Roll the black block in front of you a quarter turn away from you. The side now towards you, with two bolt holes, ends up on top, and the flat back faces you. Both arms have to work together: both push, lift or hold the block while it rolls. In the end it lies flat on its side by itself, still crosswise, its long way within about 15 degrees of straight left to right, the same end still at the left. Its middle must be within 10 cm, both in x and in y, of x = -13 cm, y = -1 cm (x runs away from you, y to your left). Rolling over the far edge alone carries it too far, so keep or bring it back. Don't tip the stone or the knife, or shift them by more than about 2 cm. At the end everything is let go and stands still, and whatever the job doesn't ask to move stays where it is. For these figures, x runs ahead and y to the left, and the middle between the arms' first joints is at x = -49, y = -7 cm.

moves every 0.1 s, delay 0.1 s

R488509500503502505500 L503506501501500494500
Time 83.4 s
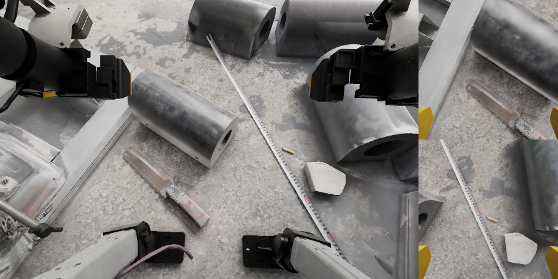C565 R556565306504589546600499495094 L445568310501590543600499500094

R475517501506504510500 L506512503503500489500
R469519499506505513500 L509513504504500487500
R465517497508507517500 L511510502506501484500
R463519499509508519500 L512509502507501481500
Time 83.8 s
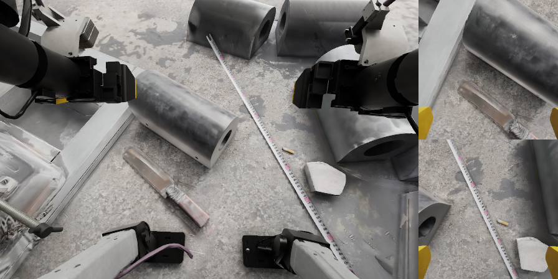C565 R549572307498586551599507492094 L446574311510590543599489500094

R468517498507507517500 L512507502507500483500
R467518497507508519500 L514508503507501481500
R465520499508509521500 L514509503507501479500
R472516496505507518500 L512505502506501482500
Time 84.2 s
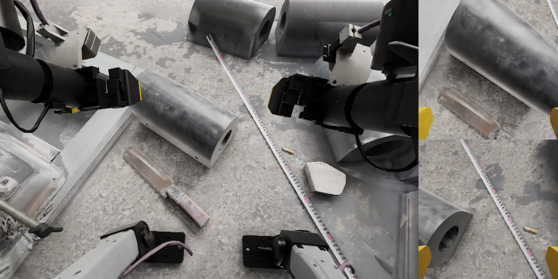C565 R539579307488579560596524488094 L448579312524585547596473500094

R472517496505508519500 L513506502507501481500
R469518499508509521500 L513507504509501479500
R466523497508509524500 L514511503508501476500
R469525496507511525500 L515511503508501474500
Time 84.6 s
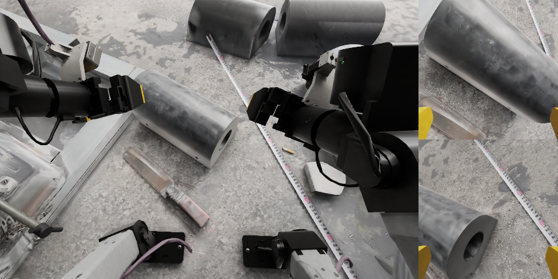C565 R529586307477569569590543487094 L450585314538577551590456499094

R472525497507512525500 L515510503509501473500
R475524497506512525500 L514508502509501473500
R480523498506513524500 L514506501509502472500
R485521499506513522500 L513505501508502474500
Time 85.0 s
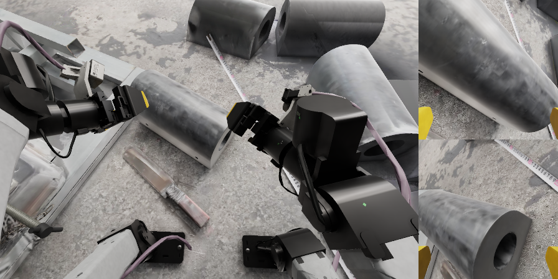C565 R517594307466551579573567489094 L453593315556560557575434495094

R493516499503511516500 L511501501506502479500
R497514500502511515500 L509501500505502480500
R496510501504510514500 L506501501506501481500
R495511500504509513500 L505503501505501482500
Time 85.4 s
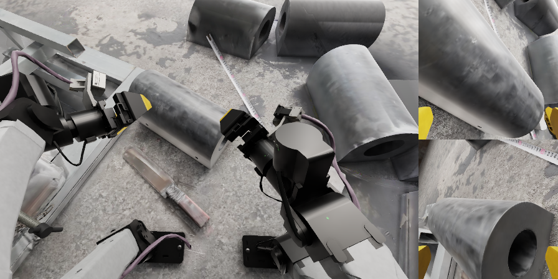C565 R513598307464542583562577488094 L455595316565548559565424491094

R499510500502508510500 L505501500504501485500
R501508501502507510500 L504499500503501486500
R500507501503507510500 L503499499504500486500
R498508500503506509500 L502502499503500486500
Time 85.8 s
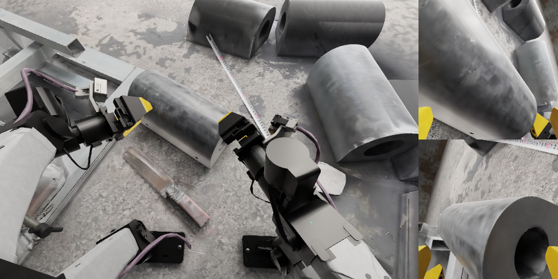C565 R512600307464534587552584489094 L456598316569539561556418488094

R499509499503506509500 L503502498502501485500
R500508500503506509500 L502501499502501486500
R502508500501505506500 L502498499503501489500
R503507500499504503500 L502496498502501492500
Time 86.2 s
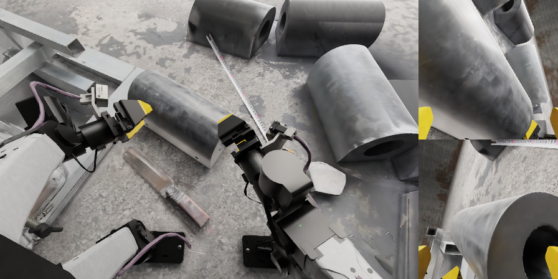C565 R510602307465527590544589490094 L457600317573531561548413487094

R503503500499503501500 L501495498501500494500
L500495499501500495500
L500495499502500496500
L500495499502500497500
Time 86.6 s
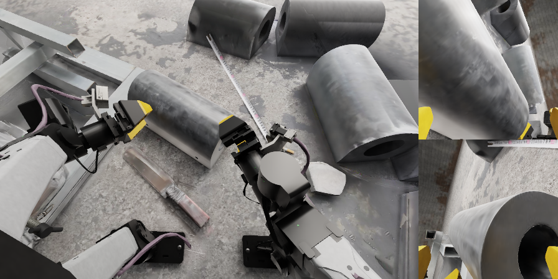C565 R511602307466527590543590489094 L457599317574529561546412487094

L500496499501500497500
L500497499
L500498499
hold
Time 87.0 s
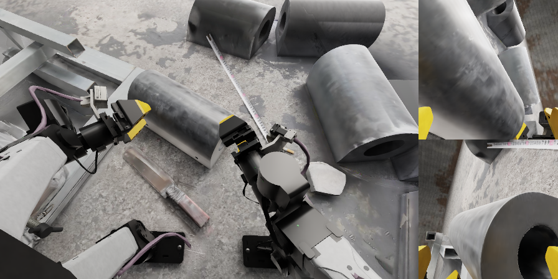C565 R511602307467527590543590489094 L457599316574527561543411487094

hold
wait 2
R495507502503502505500 L500506499502500497500
R492513504506503509500 L501514498503500492500
R490524507502504508500 L504516497501501488500
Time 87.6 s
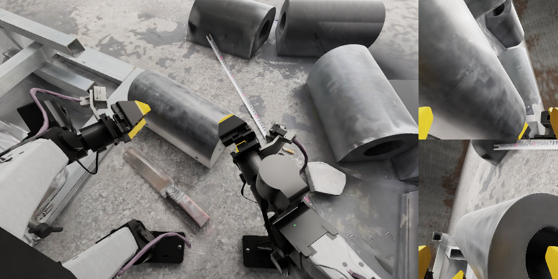C565 R508601308465517592537593497094 L456600317574523563544412480094

R493527509498505505500 L506516496496501484500
R496518508497504503500 L505510497494501486500
R497511508498503501500 L505507497492501487500
R496505509 L503505499494501490500
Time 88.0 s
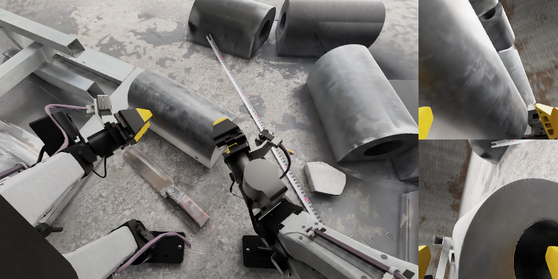C565 R506609310468518593533594493094 L458603316576514563535409478094

R494504509 L503505500495500491500
R494500509 L503506500494500492500
R493494510 L504507499491500491500
R492491512 L503506500492501492500
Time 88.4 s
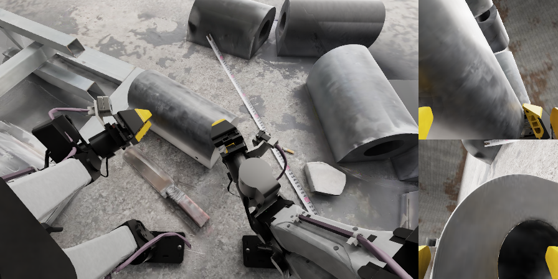C565 R505613311469521593534593490094 L458603316577510563531408477094

R490490514503500502500 L503505501495501494500
R490490514503500502500 L503505502496501495500
R492491511 L504506501494500495500
R494490509502500502500 L503504500495500496500
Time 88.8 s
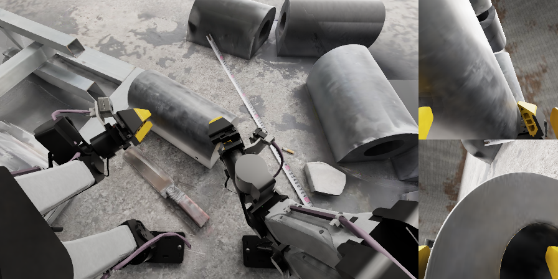C565 R504613313469521593534593490094 L458604317577508563527406479094

R495489508502500502500 L502503501497500498500
R495489507503500502500 L502502502
R495490507502500502500 L501502502
R496490507 L501502501
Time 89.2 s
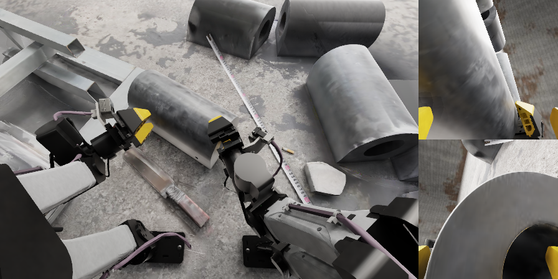C565 R503612314469520593534594491094 L458604316577508563525405481094

R496492505 L501502501
R498496503
R499498501
hold
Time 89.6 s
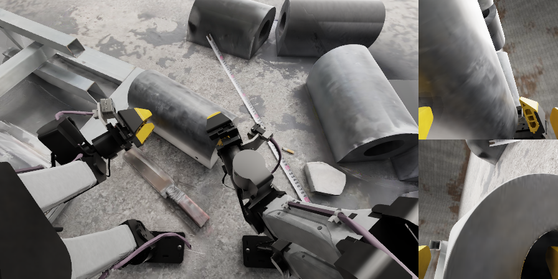C565 R502610315468519593532594492094 L458604316578508562524405482094

hold
hold
hold
R500499500501500500494 L501500502
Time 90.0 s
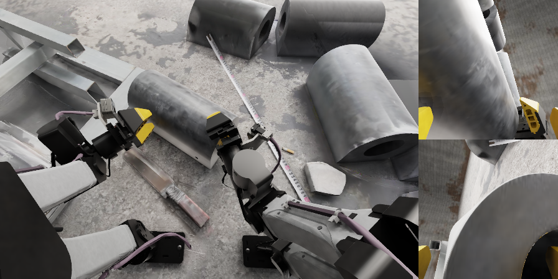C565 R502610315468519593532594492094 L458604317577508563525405482094

R500499500501500500494 L502500503
R500499501500500500489 L503501504
R500499501500500500489 L503501504
R499499501501500500489 L503501505497499498500
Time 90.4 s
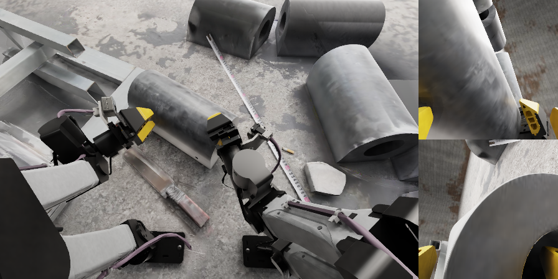C565 R502610315468519593532594492079 L459604318578508563527406479094

R500500501500500500489 L502501505497499498500
R500501500500500500489 L501502503496499497500
R500502500500500499489 L500501501497499498500
R499501500500500500489 L500501501497499498500
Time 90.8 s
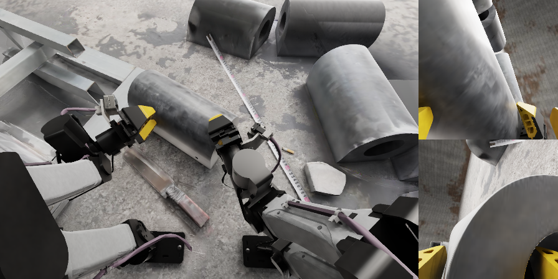C565 R503610316469518593533594492065 L460604319577508563526406479094

R499501500500499500489
R498502500499499502489
R498502500499499502494
R499502500499500502494
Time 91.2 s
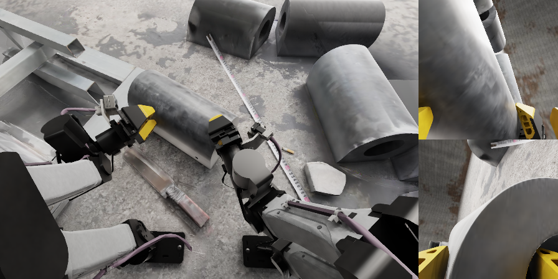C565 R503610316469518593534594493063 L460604319577508563526405480094

R499502500499500502494
R499502500499500501504
R499502500
R499502500
R498502500
R498502500
R499502500 L501501501
R499501500 L501500502
R499501500500500500500 L502500504
